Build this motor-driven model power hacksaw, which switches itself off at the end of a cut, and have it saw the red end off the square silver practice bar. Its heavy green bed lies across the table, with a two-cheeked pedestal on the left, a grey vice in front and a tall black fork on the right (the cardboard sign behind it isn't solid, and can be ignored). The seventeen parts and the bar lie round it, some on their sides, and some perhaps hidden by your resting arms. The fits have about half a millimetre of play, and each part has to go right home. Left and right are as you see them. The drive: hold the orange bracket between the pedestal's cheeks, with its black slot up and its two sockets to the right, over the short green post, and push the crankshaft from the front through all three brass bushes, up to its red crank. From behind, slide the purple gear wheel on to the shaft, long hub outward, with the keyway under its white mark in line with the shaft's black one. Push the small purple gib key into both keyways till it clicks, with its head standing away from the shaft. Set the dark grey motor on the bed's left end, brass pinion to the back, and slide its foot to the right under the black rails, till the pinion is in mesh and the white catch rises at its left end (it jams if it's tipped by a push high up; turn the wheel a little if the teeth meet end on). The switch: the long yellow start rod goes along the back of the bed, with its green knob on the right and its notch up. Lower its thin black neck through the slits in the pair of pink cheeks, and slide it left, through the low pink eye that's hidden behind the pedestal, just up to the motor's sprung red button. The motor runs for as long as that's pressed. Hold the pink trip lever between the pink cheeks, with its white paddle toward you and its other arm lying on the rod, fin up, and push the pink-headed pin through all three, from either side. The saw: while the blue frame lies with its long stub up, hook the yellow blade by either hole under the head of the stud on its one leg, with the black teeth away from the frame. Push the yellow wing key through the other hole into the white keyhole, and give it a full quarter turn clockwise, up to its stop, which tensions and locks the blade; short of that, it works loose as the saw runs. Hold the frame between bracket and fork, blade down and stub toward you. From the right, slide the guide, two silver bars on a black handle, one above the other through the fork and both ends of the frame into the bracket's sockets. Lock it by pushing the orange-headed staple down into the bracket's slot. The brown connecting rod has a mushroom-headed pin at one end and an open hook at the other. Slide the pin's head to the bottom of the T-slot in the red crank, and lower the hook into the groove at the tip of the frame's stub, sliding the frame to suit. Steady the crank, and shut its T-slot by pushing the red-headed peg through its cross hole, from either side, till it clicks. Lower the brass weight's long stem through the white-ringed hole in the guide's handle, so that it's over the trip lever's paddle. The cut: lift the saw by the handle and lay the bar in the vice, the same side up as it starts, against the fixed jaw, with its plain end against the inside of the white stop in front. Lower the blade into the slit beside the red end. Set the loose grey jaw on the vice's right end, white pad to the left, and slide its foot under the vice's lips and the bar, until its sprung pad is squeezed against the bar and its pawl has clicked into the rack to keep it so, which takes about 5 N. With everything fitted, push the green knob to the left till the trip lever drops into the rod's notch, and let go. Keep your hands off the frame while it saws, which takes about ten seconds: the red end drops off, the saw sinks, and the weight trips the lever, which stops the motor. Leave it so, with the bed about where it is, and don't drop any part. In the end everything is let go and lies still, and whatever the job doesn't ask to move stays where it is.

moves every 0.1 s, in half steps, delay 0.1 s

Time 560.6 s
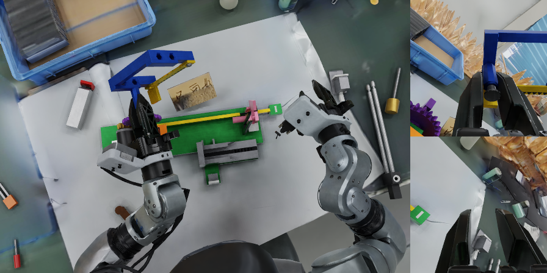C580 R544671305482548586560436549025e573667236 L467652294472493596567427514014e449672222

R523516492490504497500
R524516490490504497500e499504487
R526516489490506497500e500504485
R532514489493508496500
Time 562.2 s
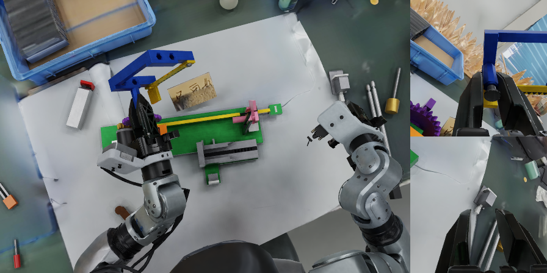C580 R563680297495567574566446553025e576666228 L467652294472493596567427514014e449672222

R527510487492506498500
R527508487492506498500
R528510483490506497500
R529512479488508499500
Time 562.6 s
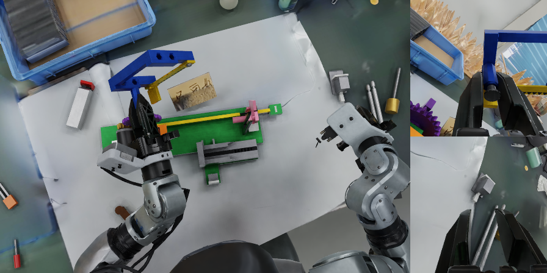C580 R568681295499570572567448552025e577665226 L467652294472493596567427514014e449672222

R531510480488508499500
R531510478488508499500
R533510480488508499500
R533510480490508499500
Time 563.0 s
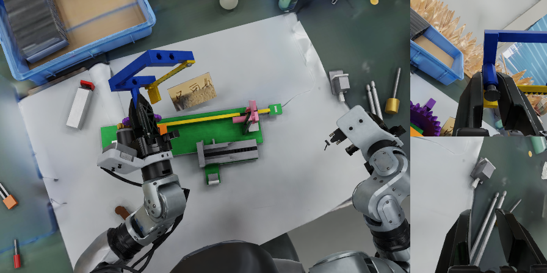C580 R573683292503574567569450552025e579663224 L467652294472493596567427514014e449672222

R525508484492506500500
R524506482492506500500
R524506480490506499500
R531506478488508499500
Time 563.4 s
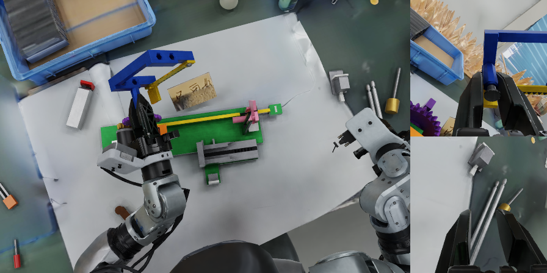C580 R577684290505577564571453551025e580662222 L467652294472493596567427514014e449672222

R532506476488510499500
R532506476488510499500
R532506476488510499500
R534504476490510499500
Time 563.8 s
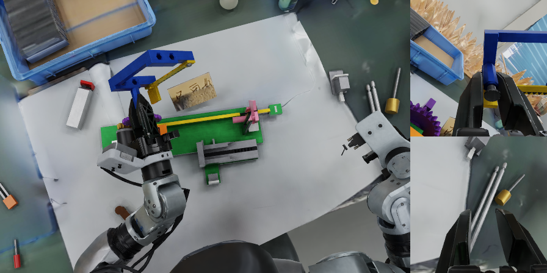C580 R582684286509581558574455550025e581660221 L467652294472493596567427514014e449672222

R524504482492506500500
R523502484492506500500
R524502480490508499500
R530500475490510499500
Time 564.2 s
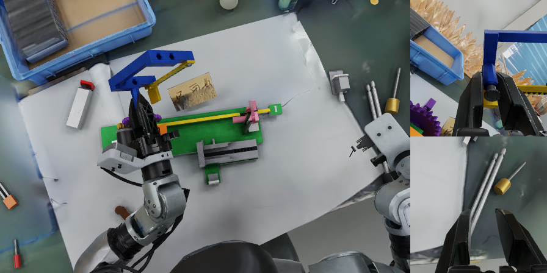C580 R586684284511583555576457549025e582659220 L467652294472493596567427514014e449672222

R532500474489510501500
R532500474489510501500
R532498474488510499500
R529500477490510499500e513472491
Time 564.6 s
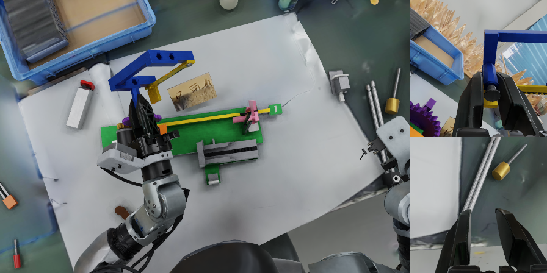C580 R590684280513586550579460547025e583656218 L467652294472493596567427514014e449672222

R528498475490512499500
R528496475489512501500
R530494475489512501500
R531494473489512501500
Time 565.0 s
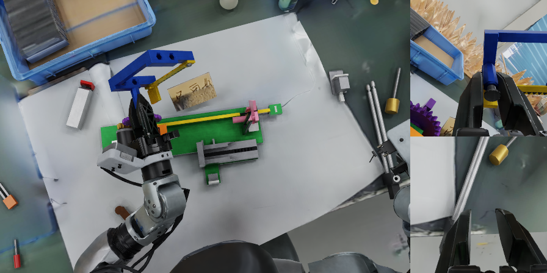C580 R595684276516588544581463545025e585653217 L467652294472493596567427514014e449672222

R531494471489514501500
R531492471489514501500
R523494479491510502500e510470495
R521492479491510502500e511464497
